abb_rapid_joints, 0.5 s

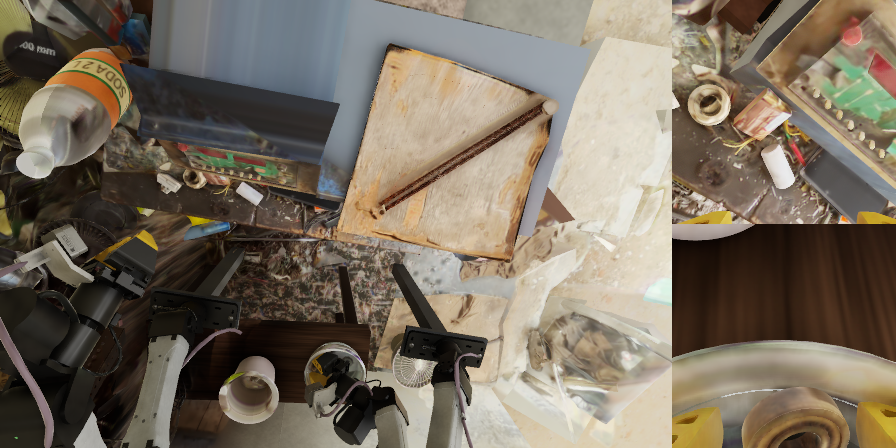R joints 130 117 21 51 31 18, -145 -4 31, 1 79 -61, 99 9 12, 46. L joints 17 57 71 -68 16 -30, 242 337 351, 63 -9 -77, 50 -72 49, 41. Camera 446 83 907, -21 -8 -97, 18 -98 4
T_ROB_R: MoveAbsJ [129.8,117.1,21.2,50.8,31.0,17.8], vmax, fine, tool0;
T_ROB_R: g_MoveTo 46.1;
T_ROB_L: MoveAbsJ [16.9,56.9,71.0,-67.6,15.7,-30.3], vmax, fine, tool0;
T_ROB_L: g_MoveTo 40.6;

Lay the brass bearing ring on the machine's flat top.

T_ROB_R: MoveAbsJ [129.7,118.0,21.4,51.3,30.5,16.9], vmax, fine, tool0;
T_ROB_R: g_MoveTo 3.7;
T_ROB_L: MoveAbsJ [16.6,56.9,71.0,-67.8,15.9,-30.3], vmax, fine, tool0;
T_ROB_L: g_MoveTo 41.6;
